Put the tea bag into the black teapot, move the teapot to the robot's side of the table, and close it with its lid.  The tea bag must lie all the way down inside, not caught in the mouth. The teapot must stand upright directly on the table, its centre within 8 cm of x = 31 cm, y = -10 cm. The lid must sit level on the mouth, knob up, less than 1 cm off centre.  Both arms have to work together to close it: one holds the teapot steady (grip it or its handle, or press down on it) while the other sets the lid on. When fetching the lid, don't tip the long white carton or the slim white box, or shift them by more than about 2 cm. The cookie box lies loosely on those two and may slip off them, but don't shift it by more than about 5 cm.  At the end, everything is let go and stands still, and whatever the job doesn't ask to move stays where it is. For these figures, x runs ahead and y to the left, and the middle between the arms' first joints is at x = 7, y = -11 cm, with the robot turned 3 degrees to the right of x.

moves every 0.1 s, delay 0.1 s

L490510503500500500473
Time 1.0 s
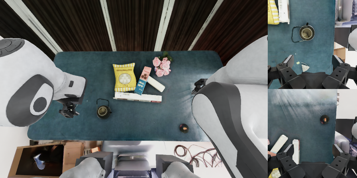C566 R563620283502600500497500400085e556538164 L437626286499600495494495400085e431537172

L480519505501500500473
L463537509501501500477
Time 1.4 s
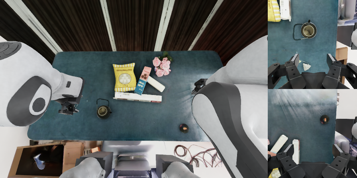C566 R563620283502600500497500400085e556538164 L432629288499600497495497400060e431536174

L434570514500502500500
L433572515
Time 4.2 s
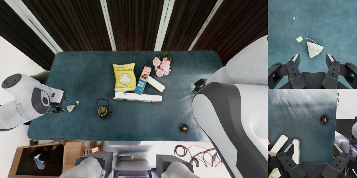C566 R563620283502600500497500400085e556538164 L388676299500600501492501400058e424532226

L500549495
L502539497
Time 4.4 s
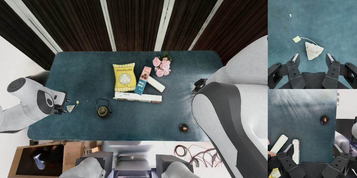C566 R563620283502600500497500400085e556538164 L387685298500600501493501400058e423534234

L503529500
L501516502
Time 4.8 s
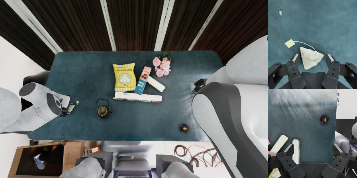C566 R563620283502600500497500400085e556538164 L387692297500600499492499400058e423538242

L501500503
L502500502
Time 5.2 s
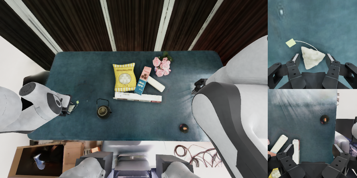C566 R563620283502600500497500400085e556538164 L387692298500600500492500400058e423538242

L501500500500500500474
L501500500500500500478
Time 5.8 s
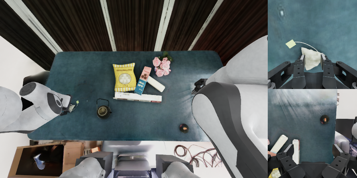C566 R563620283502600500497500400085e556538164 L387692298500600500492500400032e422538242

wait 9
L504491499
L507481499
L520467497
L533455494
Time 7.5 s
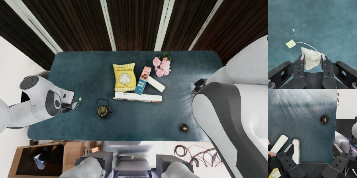C566 R563620283502600500497500400085e556538164 L400679299499600500491500400032e426532227

L587478474
L586486473499498499500
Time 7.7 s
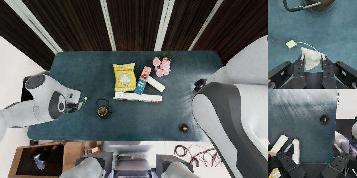C566 R563620283502600500497500400085e556538164 L415674297500600501491501400032e429530217

L581493474
L576498476499497500500
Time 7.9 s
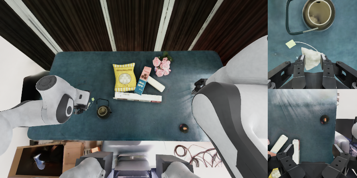C566 R563620283502600500497500400085e556538164 L428673295500600501491501400032e430529213

L561504479499497500500
L548508482499497499500
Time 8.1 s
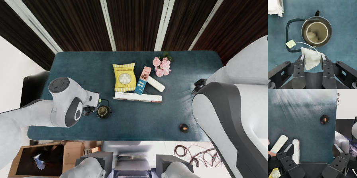C566 R563620283502600500497500400085e556538164 L439673293499600501491501400032e432529211

L530512486
L518515490
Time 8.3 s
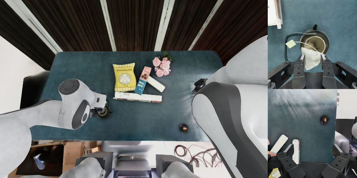C566 R563620283502600500497500400085e556538164 L444674291500600501491501400032e433529212

L509514492
L506512493
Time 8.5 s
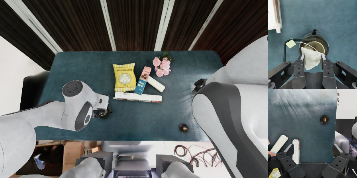C566 R563620283502600500497500400085e556538164 L446676291500600501492501400032e433529213

L505508494
L505505494
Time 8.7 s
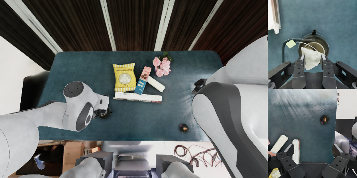C566 R563620283502600500497500400085e556538164 L445677291500600501492501400032e434529214

L505504495
L505503495
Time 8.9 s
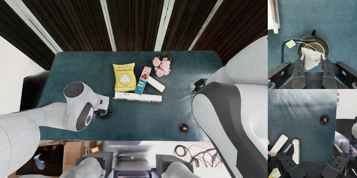C566 R563620283502600500497500400085e556538164 L446677291500600501492501400032e434529215

L505503495
L503502496
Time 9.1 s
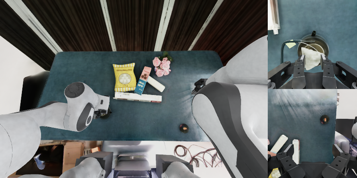C566 R563620283502600500497500400085e556538164 L446678290500600500493500400032e434529215

L501501497
hold
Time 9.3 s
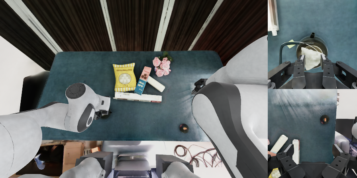C566 R563620283502600500497500400085e556538164 L447678289500600500493500400032e434529215

hold
L498499501
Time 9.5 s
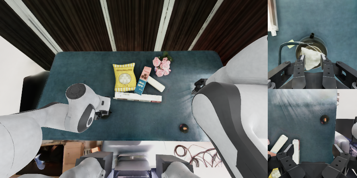C566 R563620283502600500497500400085e556538164 L447678289500600500493500400032e434529215

hold
hold
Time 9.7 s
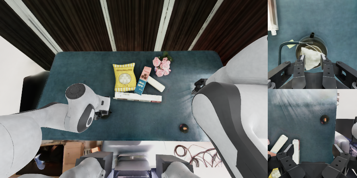C566 R563620283502600500497500400085e556538164 L447678289500600500494500400032e434529215

hold
hold
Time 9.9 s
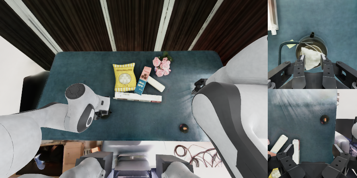C566 R563620283502600500497500400085e556538164 L447678289500600500494500400032e434529215

L500499500500501500521
L500499500500501500521
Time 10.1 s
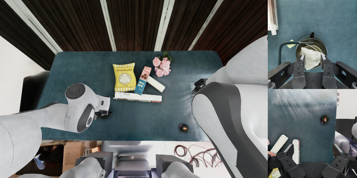C566 R563620283502600500497500400085e556538164 L447678289500600500494500400035e434529215

L500499500500501500518
L499499500500501500508
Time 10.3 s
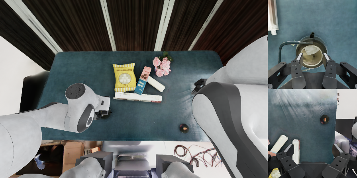C566 R563620283502600500497500400085e556538164 L447678289500600500494500400053e434529215

hold
hold
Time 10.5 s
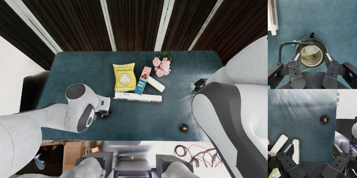C566 R563620283502600500497500400085e556538164 L447678289500600500494500400053e434529215

hold
hold
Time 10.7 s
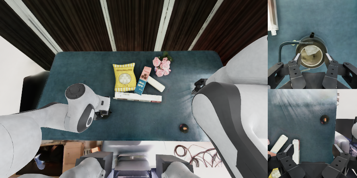C566 R563620283502600500497500400085e556538164 L447678289500600500493500400053e434529215

hold
hold
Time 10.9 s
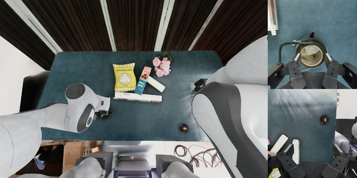C566 R563620283502600500497500400085e556538164 L447678289500600500493500400053e434529215

hold
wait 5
R504511497499493501460 L500495503
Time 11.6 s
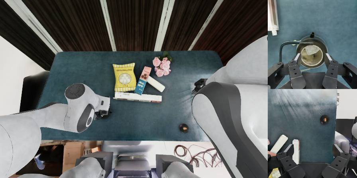C566 R563620283502600500497500400085e556538164 L447678290501600501493501400053e434529215

R507522493498485502460 L500490508498500501500
R513542487497473505460 L500484517494499501477
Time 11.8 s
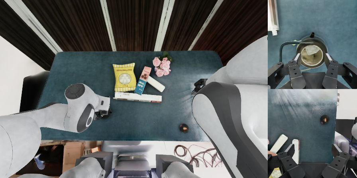C566 R564621282501600499502499400073e556538164 L447677290501600501493501400053e434529214

R518559483497465506464 L500481526490499501477
R521571480496458507474 L500483538483499501481
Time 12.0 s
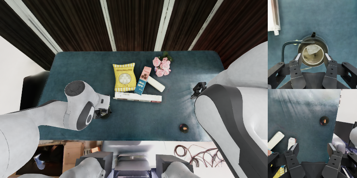C566 R566627280498600498517498402054e558537164 L447674292500600497493497400039e434529214

R521577478496454507483 L500489547478499501490
R521579478495451507492 L500498552474499502500
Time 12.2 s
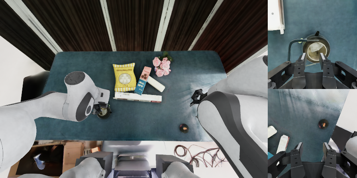C566 R570638277494600495539497408037e561536167 L447670297500599489493489401030e434530217

R521578478495450507500 L501507555471500502500
R519573480496453507500 L501514548474500502500
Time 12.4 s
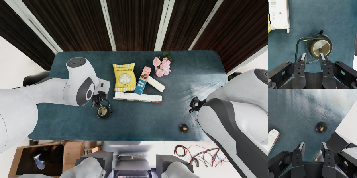C566 R573649273492599491561498420037e564535171 L446667303498597477494477403030e435531225

R518568482496457506500 L502517542478499501500
R514552487497467504500 L502517529484499500500
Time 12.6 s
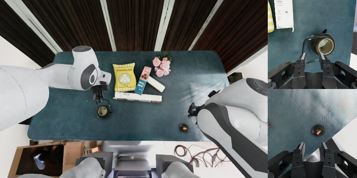C566 R576656271491599488573499432037e566533176 L446668308497595469494469405030e437534233

R511539491497476502500 L502513519489499500500
R506524496498485501500 L502509511493499500500
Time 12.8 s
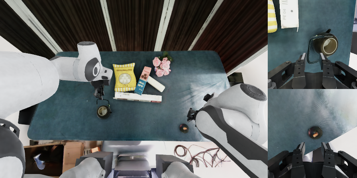C566 R578665268490598485585500447037e568532183 L446670312497592461494461408030e438537242

R503515499499490500500 L502505506495499499500
R502508500500494499500 L502503504497499499500
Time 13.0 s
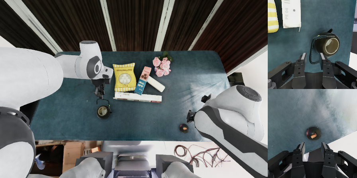C566 R578667267490598483587500451037e568531186 L446671313496592460494460409030e439538244

R502505501500496499500 L501502503497499499500
R502504501500497499500 L501503503
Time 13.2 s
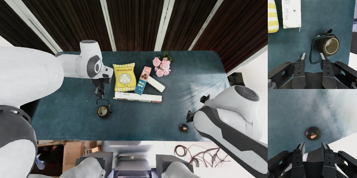C566 R578667267490598483588500452037e568531187 L446670313497591459494459409030e439539245

R502504501 L501503502
R502503501 L502503502
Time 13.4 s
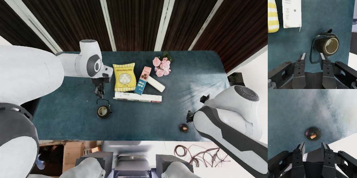C566 R579668268491598483588500453037e569531187 L446671314498591458495458409030e439539246

R501503500 L502502501
R501502500
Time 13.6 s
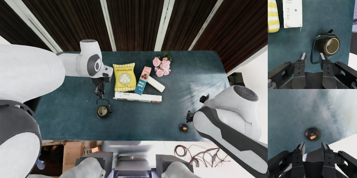C566 R579668268491598483589500454037e569531188 L447671314498590457495457410030e439540247

hold
hold
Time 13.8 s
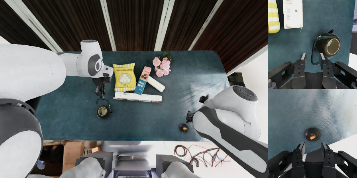C566 R579669268492598483589500454037e569531188 L447672314498590457494457410030e439540247

hold
hold
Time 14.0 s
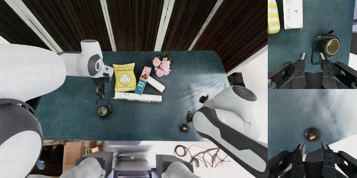C566 R579668268492598483589500454037e569531189 L447671314498591458495458410030e439540247

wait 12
L500500498
L500501498
R499507498 L500506496
R498515497 L499512494
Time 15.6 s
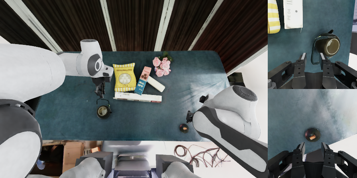C566 R579668268492598483589500454037e569531189 L447671314498590457495457410030e439540247

R497528495 L499519491
R495539492 L499525491
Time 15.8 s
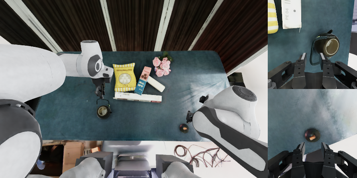C566 R579670268492598483589500454037e569530191 L447672312498590456495456410030e439540247

R493546490 L500528493
R493549489 L500528495
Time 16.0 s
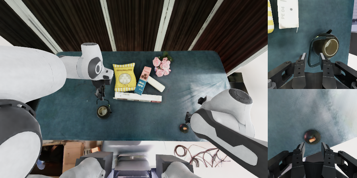C566 R579676267492598484589499455037e569530197 L446675310497590456495456410030e439540247

R494543491 L500524499
R496537492 L501520501
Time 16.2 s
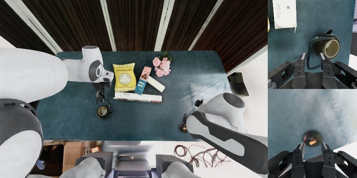C566 R578682265492598483589500455037e568530204 L446678308497590456495456410030e439540247

R498526495 L501515504
R498518496 L501512506
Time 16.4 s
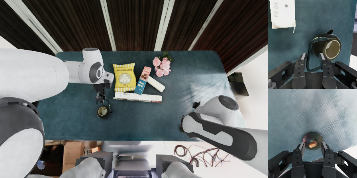C566 R577687265492598483589499455037e567530211 L446679308497590456495456410030e439540248

R498510498 L501511507
R498506499 L501510507
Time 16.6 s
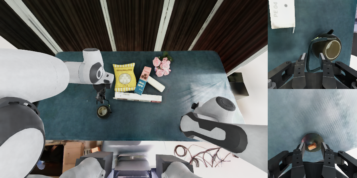C566 R577688264492598482589499455037e566530213 L446679308497590456495456410030e439540248

R498503500 L501510506
R498502500 L501510506
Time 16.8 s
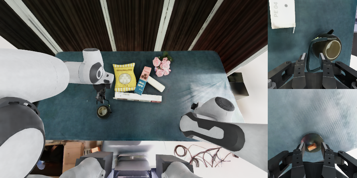C566 R577689264493598482589499455037e566531214 L446679308497590456495456410030e439541248

R498502500501501501463 L501509505502500500470
R498502500501501501463 L501507503501500500470
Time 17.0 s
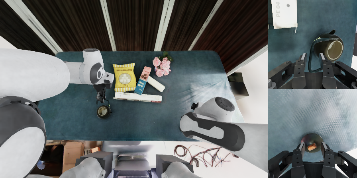C566 R577689264492598482589499455036e566531214 L446680309497590457495457410028e439541249

R498502500501501501465 L501504502500500500474
R499502499500501500475 L501501501500500500484
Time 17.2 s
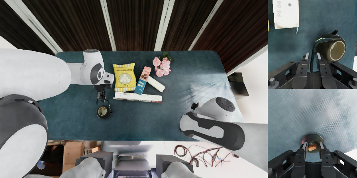C566 R577689264492598483589500454021e566531214 L446682309497590458495457410007e439541249

R499502498500500500479 L500499502500500500493
R499502498500500500479 L500499502500500500495
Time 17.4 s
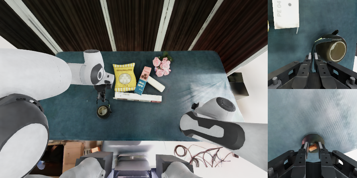C566 R577689264491598483589500454021e566531214 L446682309497591458495457410005e440541250

R499502498500500500479 L500499502500500500495
R499502498 L500499502500500500495
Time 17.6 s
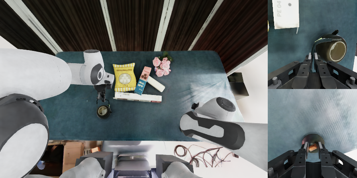C566 R577689264491598483589500454021e566531214 L446682309497591458495457410005e440541250

R499502498 L500499502
R499502498 L500499502
R499502498
R499502498
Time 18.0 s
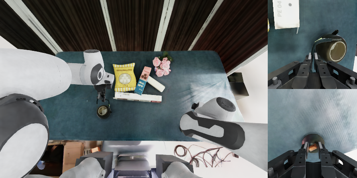C566 R577689264491598483589500454021e566531214 L447682309497591458495458410005e440541250

R499502498
R499502498
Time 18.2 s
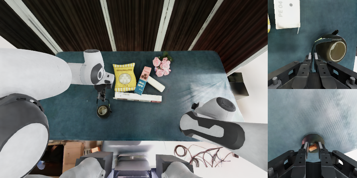C566 R577689264491598483589500454021e566531214 L447682309497591458495458409005e440542250

R499502498
R499502498
R499502498
R499502498
R499502498
R499502498
R499502498
R499502498
R499502498
R499502498
R499502498
R499502498
R499502498
R499502498
R499502498
R499502498
R499502498
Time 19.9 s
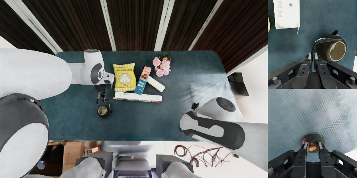C566 R577689265491598483589500454021e566531214 L447682309497590458495457410005e440541250

R497496498 L500494500505500499495
R495489499 L500489499510500498495
R486476501500503500490 L501477497520498497495
R476463503500507500490 L502467493528497496495
